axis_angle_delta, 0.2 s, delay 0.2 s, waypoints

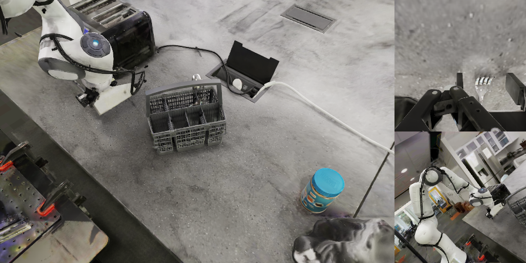R 479 93 18, 6 43 -90, -99 13 0, 56. Camera 153 -614 750, 47 38 -80, 62 -78 0

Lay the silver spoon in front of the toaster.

position: 1.4 -3.4 7.2; rotation: -0.95 0.31 -0.06 0.7; gripper: 6.8
